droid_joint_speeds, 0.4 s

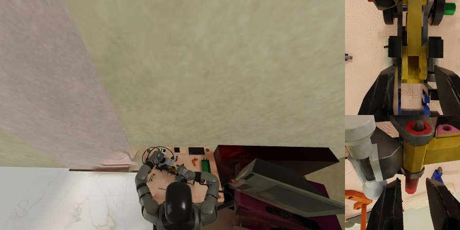R joints -71 -33 78 -7 -44 17 73, 304 -31 64, 41 0 -91, 36 92 16, 22. L joints -78 43 -80 38 -29 -6 -71, 305 57 74, -22 -51 -83, -93 36 2, 33. Camera -55 50 1145, 64 0 -77, 2 -100 2

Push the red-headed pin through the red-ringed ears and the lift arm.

[-0.02, -0.05, -0.03, -0.14, 0.01, 0.05, 0.10, 0.71, -0.14, 0.26, 0.02, -0.08, 0.04, -0.19, -0.13, 0.35]
